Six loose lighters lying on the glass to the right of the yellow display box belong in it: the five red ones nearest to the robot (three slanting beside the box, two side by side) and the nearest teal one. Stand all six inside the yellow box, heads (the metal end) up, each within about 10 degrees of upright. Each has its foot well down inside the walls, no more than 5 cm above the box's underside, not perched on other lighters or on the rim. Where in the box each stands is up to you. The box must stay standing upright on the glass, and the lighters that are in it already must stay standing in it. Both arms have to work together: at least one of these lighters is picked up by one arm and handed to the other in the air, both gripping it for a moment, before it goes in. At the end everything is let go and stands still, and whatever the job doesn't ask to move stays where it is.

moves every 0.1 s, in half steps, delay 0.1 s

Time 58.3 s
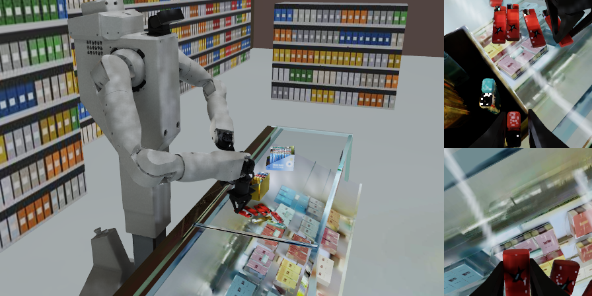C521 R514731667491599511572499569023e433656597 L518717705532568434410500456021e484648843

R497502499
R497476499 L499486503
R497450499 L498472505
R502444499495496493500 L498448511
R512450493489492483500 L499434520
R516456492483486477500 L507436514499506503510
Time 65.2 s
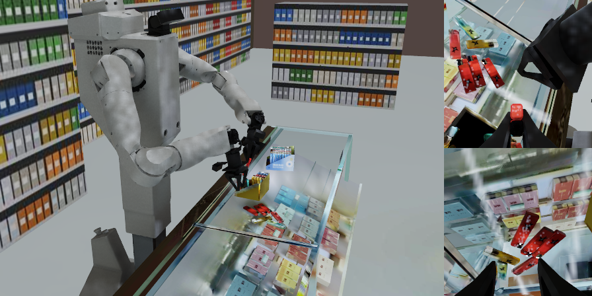C521 R517707671520597487556500583039e434655597 L526689698485561423406467492010e497637840

R526526497520526520500 L481516571511474477491
R520532501521524522500e524494508 L483518570513474476491
R517536500522524524500e524490506 L484530561513474476491
R519528493518522521500 L487538552511474477491
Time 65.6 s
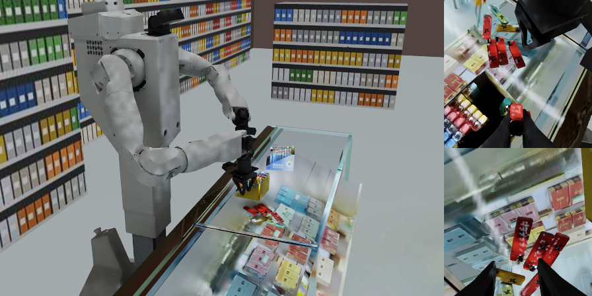C521 R521713671503600500569498572039e437656600 L524692710511567427405485472010e489631851

R523510492510516511500 L486532533506484487491
R512512498507512508500 L490532514504490494491
R503516503507508508500e512490498 L501528502504492492491
R501520502507508506500e513486495 L508526497503492490491
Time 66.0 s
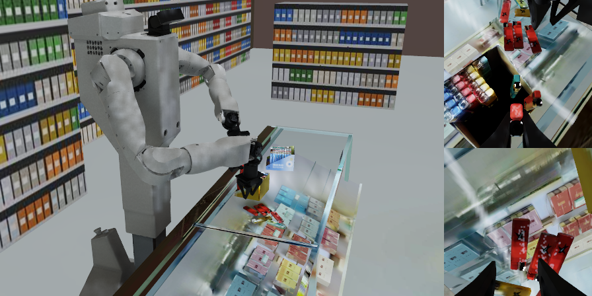C521 R524716670495599509576498565039e440655601 L522698715526568432408495460010e484631854

R506512493502506506500 L500524494502494493491
R512502491503506501500 L497524497503494497491
R511506494 L501520497
R503512497 L503518497
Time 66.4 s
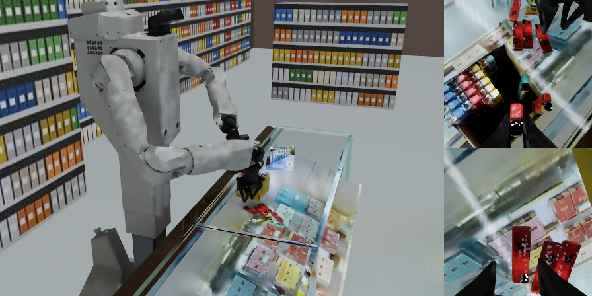C521 R524719670492599511578499562039e441654601 L523702714532568434410499456010e484634852

R501514497e509488495 L503518497
R500516500e511488494 L501518497
R502508495 L499512498
R510496492 L500506500
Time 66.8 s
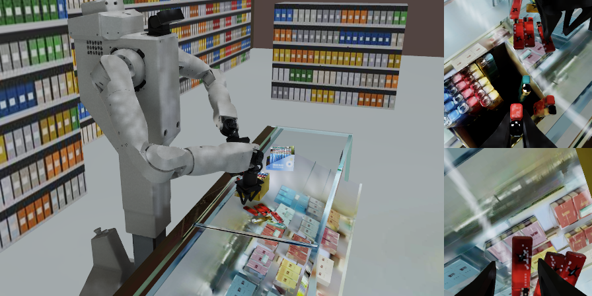C521 R523723671491599512578500563039e442653600 L523704714532568434410500456010e484636851

R509494495
R505496496
R505498496 L501502504
R504498494 L501502502
R503498497
R504498499
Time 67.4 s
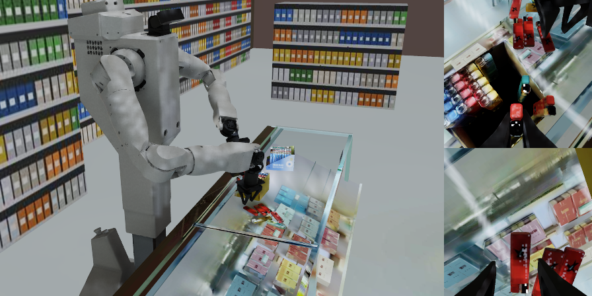C521 R524722671491599512578499562039e442653600 L523704713532568434410500456010e484636851

hold
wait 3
R497512503 L507512491
R495524508498502501500 L512524481
R490532512 L509534479
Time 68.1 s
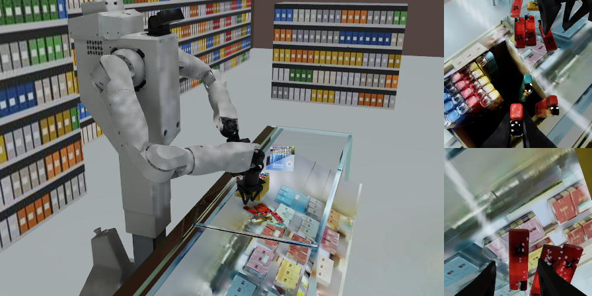C521 R525722670493599512579499562039e442653600 L524706713533568435410500456010e484637850

R485532518 L502532482
R485526516 L501522491
R491518510 L503520497
R497514503 L499518498
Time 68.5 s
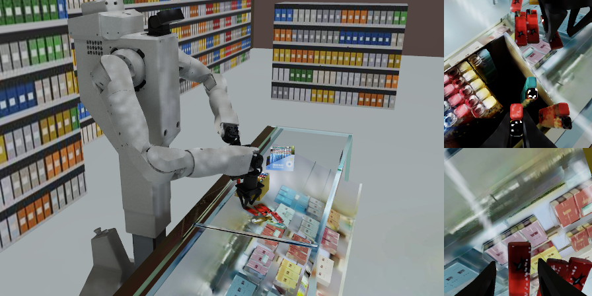C521 R523727672492599511579499561039e442655602 L526712711533568435410500456010e485641847

R497514503 L497518497
R496510506 L497514497
R494512507 L499510496
R494514507 L501512497
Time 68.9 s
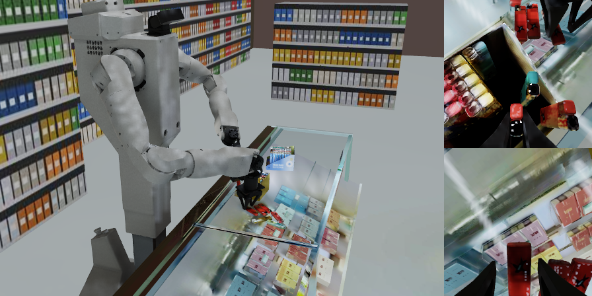C521 R524728671493599511580499561039e442655602 L525715711532568435410500456010e485642846

R495514504e504498500 L499508498500502500514
R495512504 L499504496500502500513
R495508504501498502480 L497502499500500500511
R499504503503498501480
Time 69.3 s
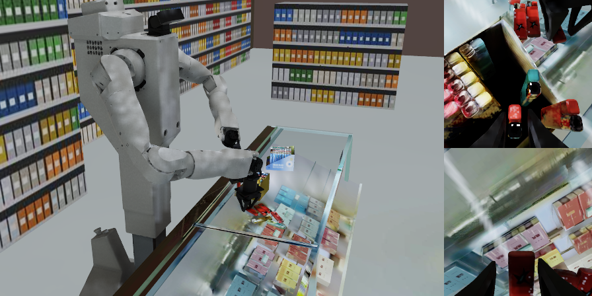C521 R523731672492599511579500561035e442655602 L525716711532568434410500456021e485643846

R498504505503498501489
R498504505
R498504505
R498504505
R497502503500500500506
R497502503
R497502503
R496502501
R496502501
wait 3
